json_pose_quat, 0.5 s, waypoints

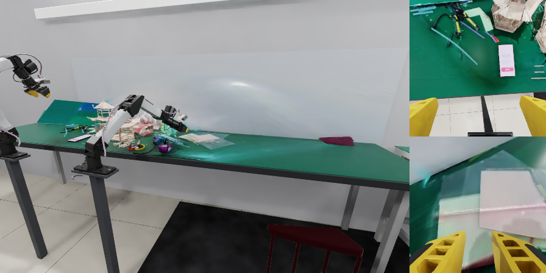R 628 -526 68, 65 -56 -52, -64 -77 2, 29. L 276 360 323, 51 3 -86, 0 -100 -3, 94. Camera -635 -1057 429, 92 28 -29, 29 -96 0
{"right": {"position": [0.628, -0.526, 0.068], "rotation": [0.174, 0.821, -0.295, 0.456], "gripper": 0.029}, "left": {"position": [0.276, 0.360, 0.323], "rotation": [0.014, -0.964, 0.002, -0.266], "gripper": 0.094}}

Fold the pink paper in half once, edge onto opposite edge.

{"right": {"position": [0.657, -0.556, 0.033], "rotation": [0.174, 0.823, -0.310, 0.444], "gripper": 0.028}}
